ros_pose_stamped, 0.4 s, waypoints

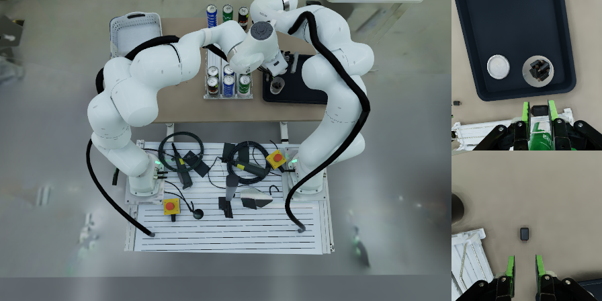R 639 -200 65, 0 0 -100, -22 -98 0, 27. L 356 -205 159, 13 -26 -96, -97 19 -18, 28. Camera -242 6 1151, 24 0 -97, -1 -100 0
right_pose: {position: {x: 0.6391, y: -0.2003, z: 0.0646}, orientation: {x: -0.994, y: 0.108, z: 0.002, w: 0.001}}
right_gripper: {position: 0.0272}
left_pose: {position: {x: 0.3563, y: -0.2054, z: 0.1588}, orientation: {x: 0.621, y: -0.769, z: 0.145, w: 0.030}}
left_gripper: {position: 0.0276}

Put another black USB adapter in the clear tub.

right_pose: {position: {x: 0.6392, y: -0.2003, z: 0.0645}, orientation: {x: -0.994, y: 0.109, z: 0.002, w: 0.001}}
right_gripper: {position: 0.0273}
left_pose: {position: {x: 0.3552, y: -0.2287, z: 0.1295}, orientation: {x: 0.623, y: -0.766, z: 0.155, w: 0.031}}
left_gripper: {position: 0.0000}
